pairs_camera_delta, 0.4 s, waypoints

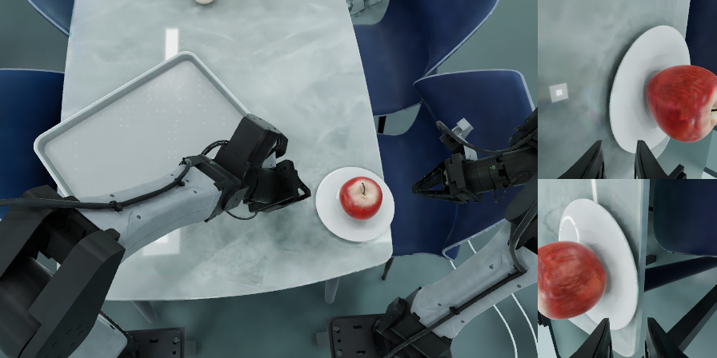R 290 19 716, -73 24 63, 68 26 69, 23. L 57 28 702, 67 17 72, 73 -32 -60, 22. Camera 719, 3 -39 -92

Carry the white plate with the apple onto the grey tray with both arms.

R: position x=-28 y=+22 z=+34 rotation rx=-0.2 ry=+0.0 rz=+0.1 grip=-1 | L: position x=+26 y=+24 z=+40 rotation rx=-0.3 ry=+0.4 rz=+0.5 grip=-1
